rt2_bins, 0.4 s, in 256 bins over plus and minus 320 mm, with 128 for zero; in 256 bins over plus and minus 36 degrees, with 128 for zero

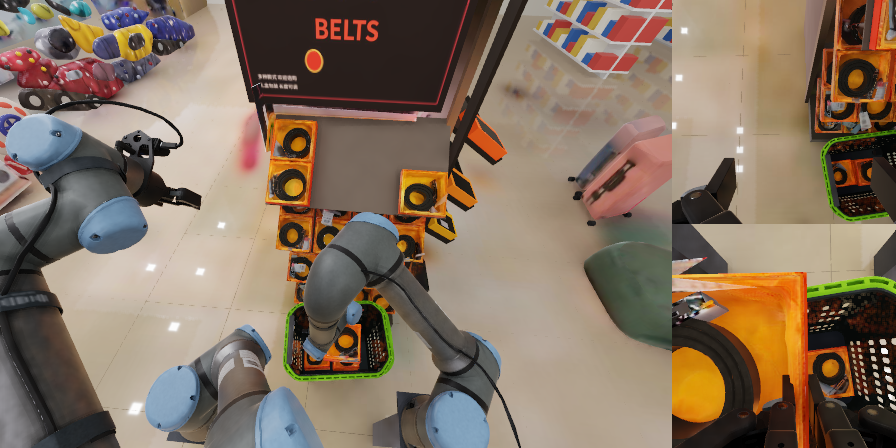R 285 4 625, -28 -8 -96, 0 100 -9, 11. L 369 364 1306, 48 1 -88, -1 -100 -2, 88. Camera -48 -45 1777, 64 4 -77, 8 -100 1

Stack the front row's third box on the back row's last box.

0 141 139 98 130 128 132 255 128 128 128 128 128 128 0
